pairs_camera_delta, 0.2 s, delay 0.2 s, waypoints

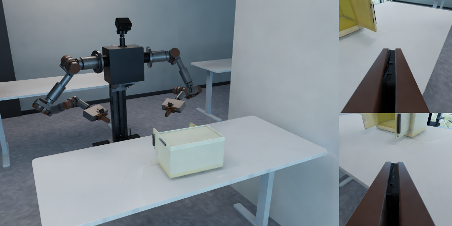R -397 48 1986, 82 47 -32, -49 30 -82, 0. L -18 10 2084, -46 60 -65, -87 -17 46, 0. Base. Camera 869, 0 -94 -34

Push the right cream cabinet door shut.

R: position x=+0 y=+0 z=-1 rotation rx=+0.2 ry=+0.3 rz=+0.1 | L: position x=+0 y=-1 z=+0 rotation rx=+0.0 ry=-0.4 rz=+0.1 | base forward=+18 left=+0 turn_left=+0.5
